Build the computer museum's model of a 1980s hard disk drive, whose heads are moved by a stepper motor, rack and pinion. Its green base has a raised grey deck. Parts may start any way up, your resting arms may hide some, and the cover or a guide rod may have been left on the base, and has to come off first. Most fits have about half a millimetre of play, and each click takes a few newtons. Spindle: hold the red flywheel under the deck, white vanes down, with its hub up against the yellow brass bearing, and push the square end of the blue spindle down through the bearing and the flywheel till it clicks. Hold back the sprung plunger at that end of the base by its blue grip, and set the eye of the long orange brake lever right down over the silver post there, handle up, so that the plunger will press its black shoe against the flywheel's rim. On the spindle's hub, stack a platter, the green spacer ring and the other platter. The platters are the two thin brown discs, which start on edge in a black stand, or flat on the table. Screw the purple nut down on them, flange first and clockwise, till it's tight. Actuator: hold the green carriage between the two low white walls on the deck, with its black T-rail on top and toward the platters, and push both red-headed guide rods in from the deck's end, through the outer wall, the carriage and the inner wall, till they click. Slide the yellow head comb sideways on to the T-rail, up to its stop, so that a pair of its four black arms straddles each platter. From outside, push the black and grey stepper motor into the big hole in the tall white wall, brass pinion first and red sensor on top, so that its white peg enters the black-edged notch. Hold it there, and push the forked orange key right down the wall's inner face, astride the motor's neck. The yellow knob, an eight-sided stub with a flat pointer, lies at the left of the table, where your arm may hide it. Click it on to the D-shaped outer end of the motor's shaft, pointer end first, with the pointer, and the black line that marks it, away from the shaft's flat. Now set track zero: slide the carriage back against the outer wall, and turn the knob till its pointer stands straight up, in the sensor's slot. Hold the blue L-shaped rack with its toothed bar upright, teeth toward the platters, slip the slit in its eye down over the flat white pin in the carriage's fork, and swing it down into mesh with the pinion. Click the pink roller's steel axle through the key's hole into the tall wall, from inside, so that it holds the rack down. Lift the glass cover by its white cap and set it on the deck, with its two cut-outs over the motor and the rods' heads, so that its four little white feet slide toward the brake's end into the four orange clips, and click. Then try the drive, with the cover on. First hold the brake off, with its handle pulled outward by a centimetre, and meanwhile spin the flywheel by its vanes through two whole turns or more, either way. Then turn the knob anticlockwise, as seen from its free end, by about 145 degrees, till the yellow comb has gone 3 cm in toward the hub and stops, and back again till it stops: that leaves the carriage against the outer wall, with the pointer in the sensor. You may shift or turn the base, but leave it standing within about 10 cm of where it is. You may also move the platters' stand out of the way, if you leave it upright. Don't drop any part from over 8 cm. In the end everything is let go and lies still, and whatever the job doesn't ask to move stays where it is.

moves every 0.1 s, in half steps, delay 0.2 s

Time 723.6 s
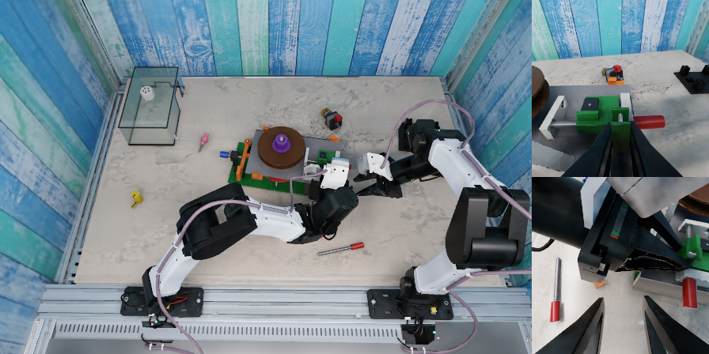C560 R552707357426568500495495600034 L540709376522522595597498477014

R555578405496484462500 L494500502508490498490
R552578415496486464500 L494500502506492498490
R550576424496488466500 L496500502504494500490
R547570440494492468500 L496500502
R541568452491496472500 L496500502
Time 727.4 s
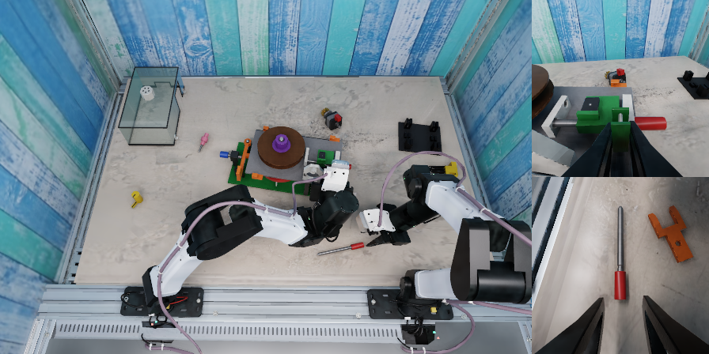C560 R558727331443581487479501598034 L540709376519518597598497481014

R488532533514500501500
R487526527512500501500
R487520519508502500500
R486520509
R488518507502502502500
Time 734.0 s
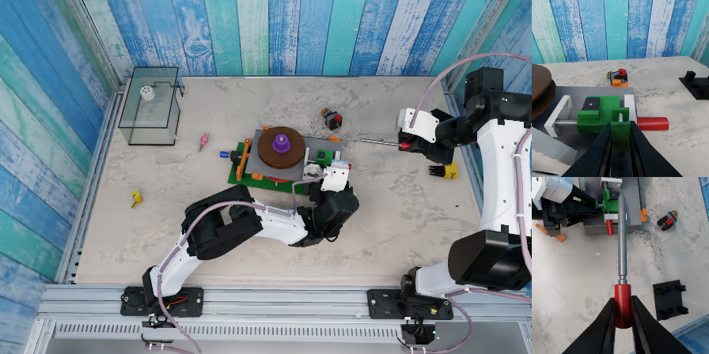C560 R576676369462587531528479594014 L539709376518518597598498482014

R498534538499488516490
R502534536501488512490
R506544538505486512490
R508548540509486514490
R510558547509484516490
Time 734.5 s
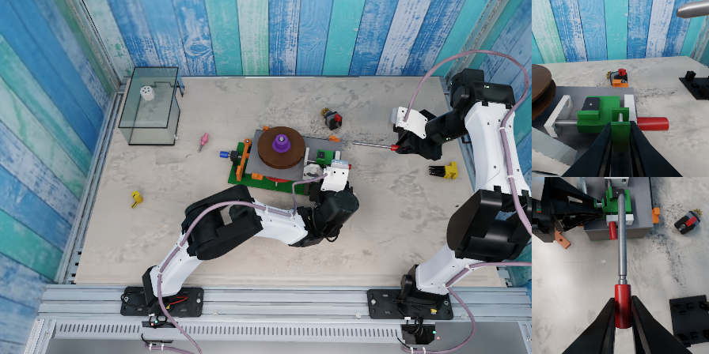C560 R575686375453586520525492596014 L539709376518518597598498482014

R508546540509486514490
R508548534507488514490
R509548526505490514490
R509544520503494514490
R503544516499496512490
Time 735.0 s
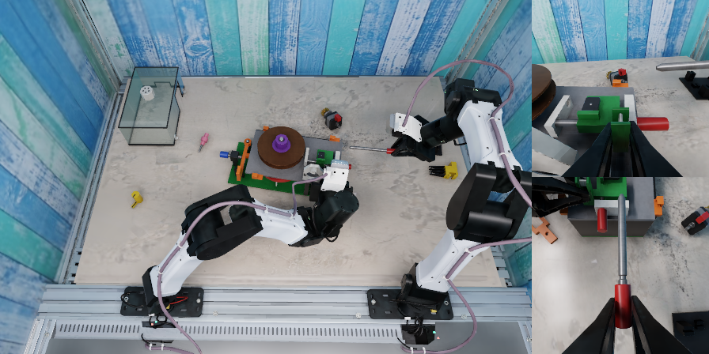C560 R577700381447583515519495598014 L539709376518518597598498482014

R497534514501498512490
R495526514501498512490
R489522511501498510490
R488516509501498510490
R484510505502498508490
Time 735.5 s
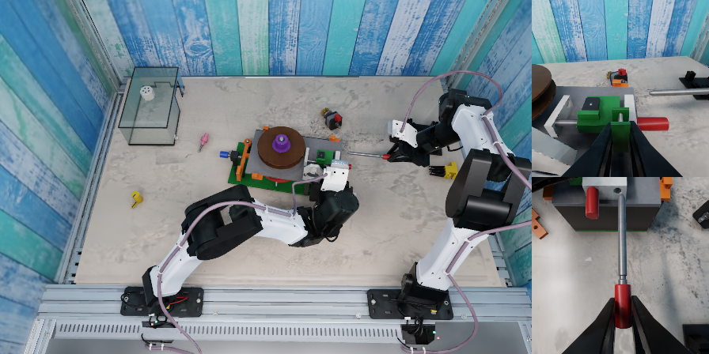C560 R577710383443582512518499598014 L539709376518518597598498482014

R486506503502500508490
R482504501499500510490
R480504497497500510490
R478502497495498510490
R480502497496498508490
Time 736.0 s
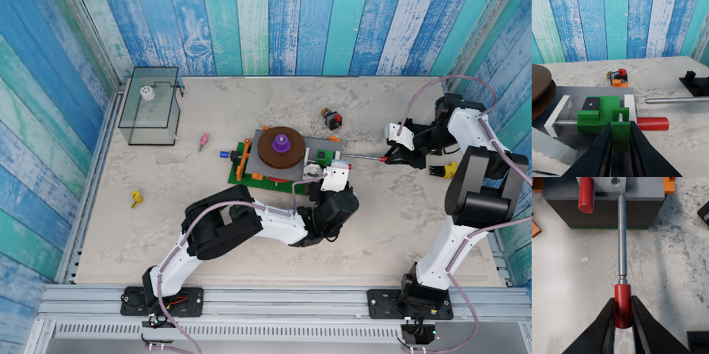C560 R576714384443581511518499598014 L539709376518518597598498482014

R484498497498500508490
R490494497498502508490
R492492498500502508490
R494488500500502508490
R494488500500502508490
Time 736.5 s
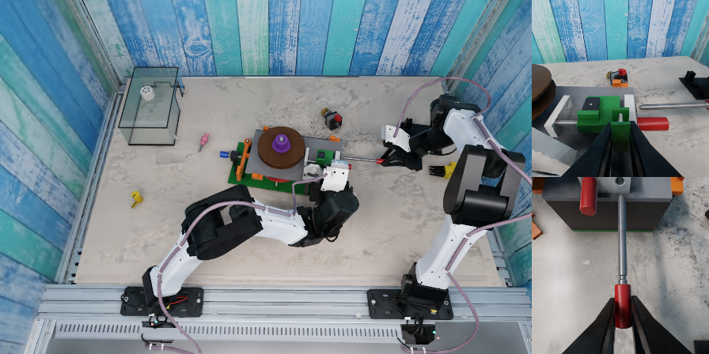C560 R575715383442581509516500599014 L539709376518518597598498482014

R494490500500502506490
R496492498
R498492498
R500494498
R500496498
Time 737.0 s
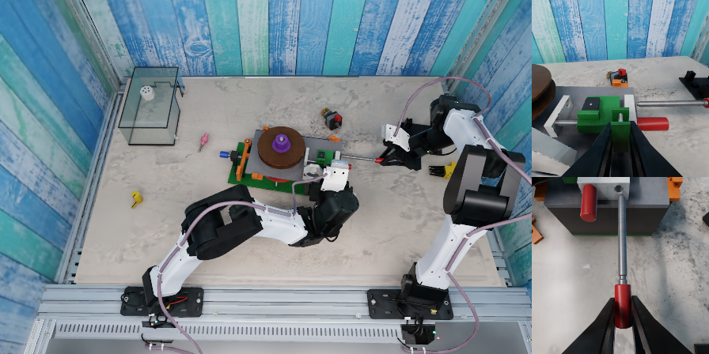C560 R574715383440579510517500599014 L539709376518518597598498482014

R500496498
R500496498
R500496498
R500496498
R500496498
hold
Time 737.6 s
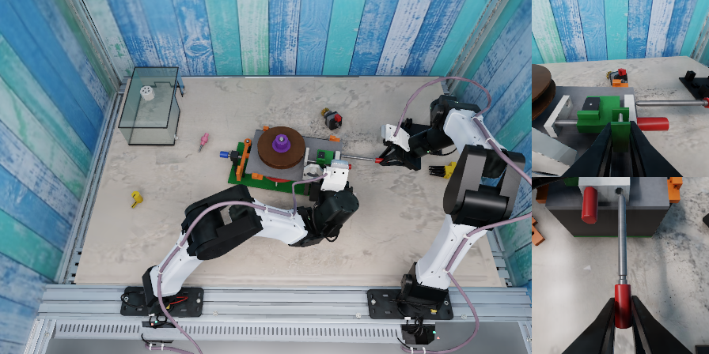C560 R573715383439579510517501599014 L539709376518518597598498482014

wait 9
R500498502
R498498504502502500490
R494498502502504500490
R494498502
R490500499
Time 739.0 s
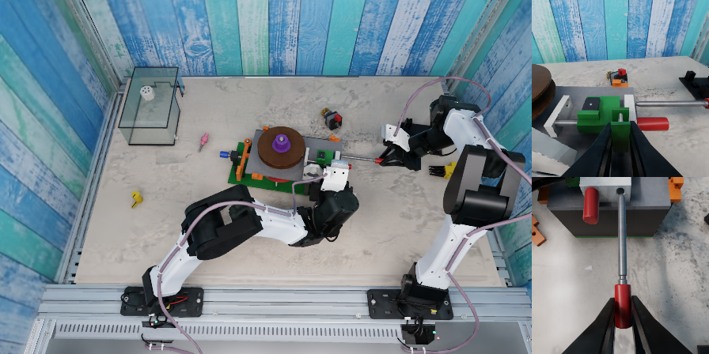C560 R573714383439579509518502598014 L539709376518518597598498482014

R488504495
R488508495
R492508500
R496508504
R496508504
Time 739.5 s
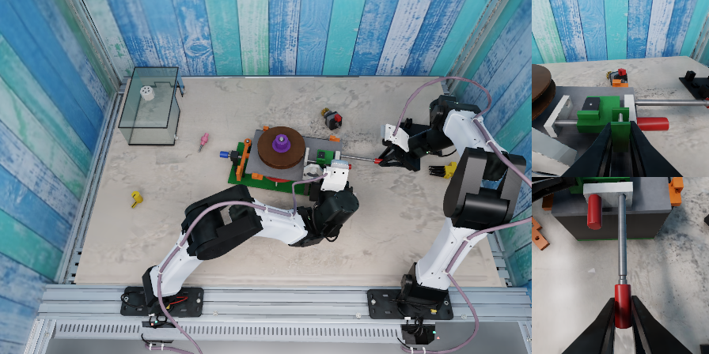C560 R572713382439579510520503598014 L539709376518518597598498482014

R496508504
R496508504
R496506504
R498502504
hold
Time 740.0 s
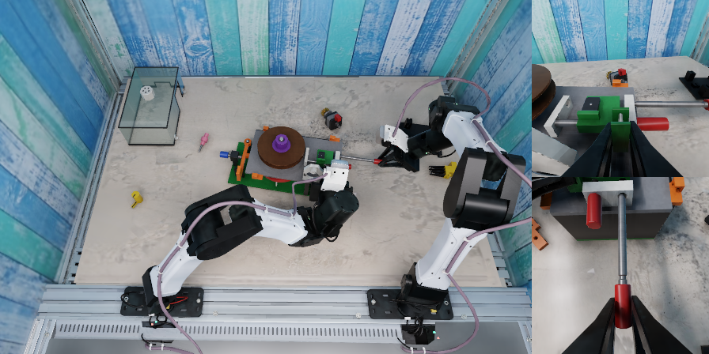C560 R572714382439579510519502598014 L539709376518518597598498482014

hold
hold
hold
hold
R488500503500502504490
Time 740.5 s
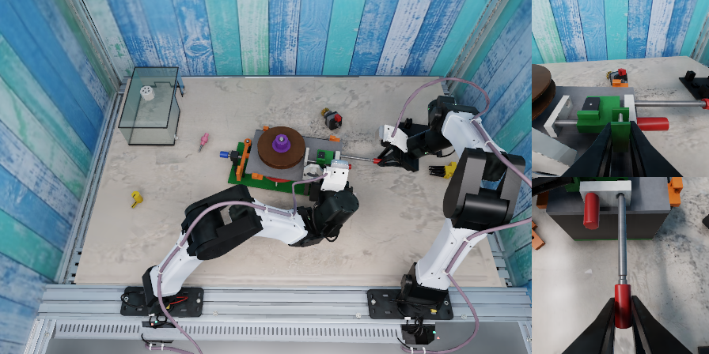C560 R572714383440579511519500598014 L539709376518518597598498482014

R480500507
R480500507
R482498509
R484498507
R484498509
R482498507
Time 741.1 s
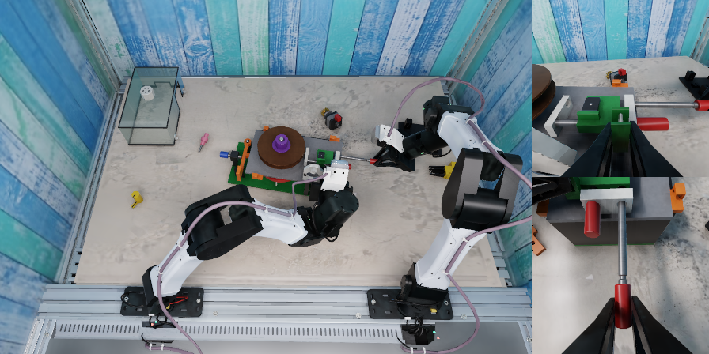C560 R569715383439579511519501598014 L539709376518518597598498482014

R482498505
R482498505502498502490
R486498503
R490498503
R492498502
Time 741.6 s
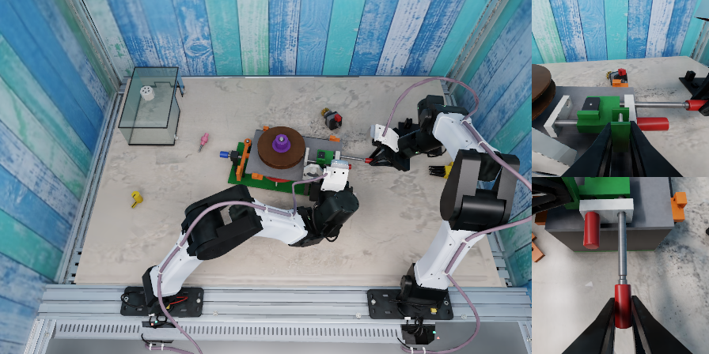C560 R566715383439578511520501598014 L539709376518518597598498482014

R494498502
R494498502
R494498502
R494498502
R494498502
R496498502
R496498502
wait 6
R492498504 L500500500500500500514
R486496505500502502490 L500500500502502500509
R482496507 L500500500502502502507
R484496507
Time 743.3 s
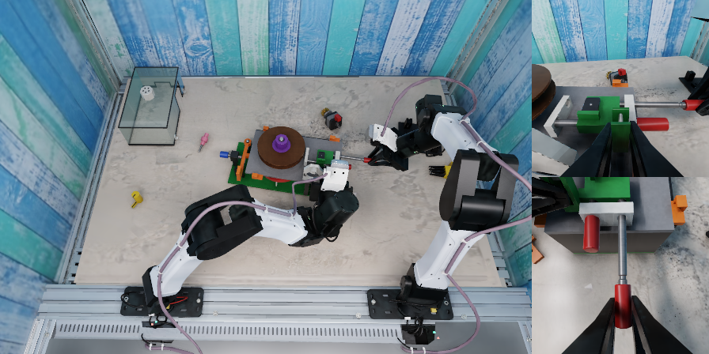C560 R565715384439578511519501598014 L540709376518518597598497482019

R486496507 L498506500
R486496507 L498506500
R486496507 L498506500
R484496507 L498506500
R484496507 L500504500
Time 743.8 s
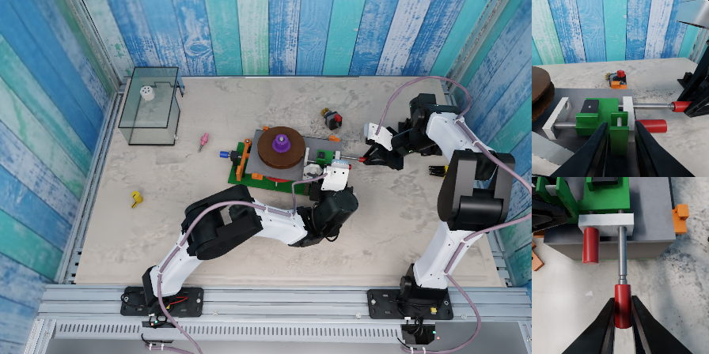C560 R562715384439578511520502598014 L540708376519517597598497481023

R486498507 L500504500
R486496507 L500504500
R484498507 L500504500
R484498507 L500504500
R484498507
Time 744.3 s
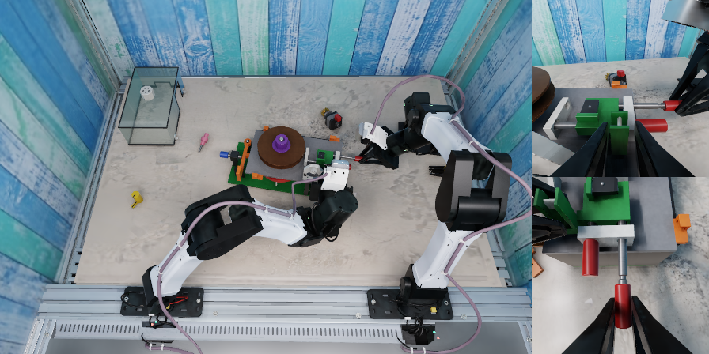C560 R559714385439578511520502598014 L540708376519517597598498481023

R484496507
R486496507
R484496507
R482496507
R484496507
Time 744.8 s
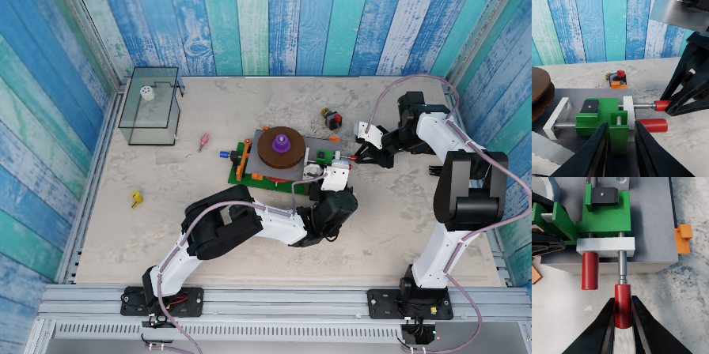C560 R556714385439578511519502598014 L540708376519517597598498481023

R484496507
R482496507
R484496507
R482496505
R480496505502498502490
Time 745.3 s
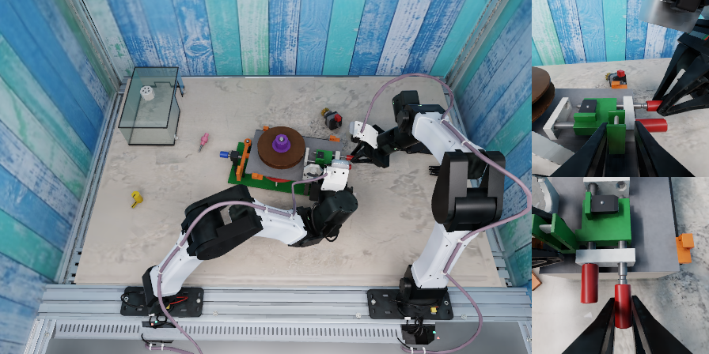C560 R553715386439579511520502598014 L540708376519517597598498481023

R480496503
R484496503
R488496503
R488496503
R488496501
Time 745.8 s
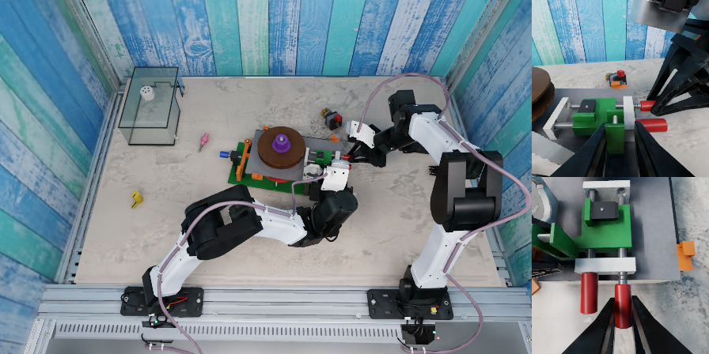C560 R552715386439579511520502598014 L540708376519517597598498481023

R490496501
R492496502
R494496502
R496496502
R496496500
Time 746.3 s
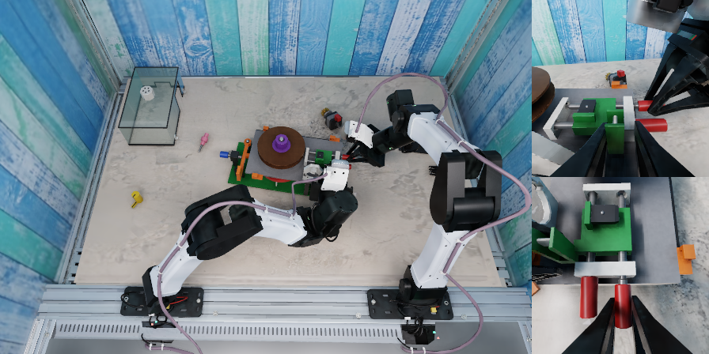C560 R551715386439579511519501598014 L540708376519517597598498481023

R496498500
R480492501496496508490
R468488502491496514490
R462484504489494515490
R468484502493496516490
R470484502497496514490
R469484510513496511490
